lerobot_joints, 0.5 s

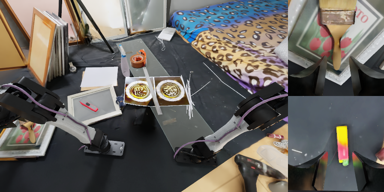R joints -61 106 64 -10 -9 -10, 229 -606 50, 43 -46 -77, -74 -68 -1, 46. L joints 88 112 98 -59 17 41, 46 648 124, 31 27 -91, 69 -73 2, 41. Camera -194 10 722, 61 6 -79, 10 -100 0
{"right_j1.pos": -61.3, "right_j2.pos": 105.9, "right_j3.pos": 64.3, "right_j4.pos": -9.9, "right_j5.pos": -9.3, "right_j6.pos": -10.4, "right_grip.pos": 52, "left_j1.pos": 87.7, "left_j2.pos": 112.1, "left_j3.pos": 98.1, "left_j4.pos": -58.5, "left_j5.pos": 17.5, "left_j6.pos": 41.3, "left_grip.pos": 48}

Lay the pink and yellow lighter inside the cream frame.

{"right_j1.pos": -62.0, "right_j2.pos": 106.5, "right_j3.pos": 65.3, "right_j4.pos": -6.5, "right_j5.pos": -10.6, "right_j6.pos": -11.4, "right_grip.pos": 52, "left_j1.pos": 87.7, "left_j2.pos": 112.1, "left_j3.pos": 98.1, "left_j4.pos": -58.5, "left_j5.pos": 17.5, "left_j6.pos": 41.3, "left_grip.pos": 48}
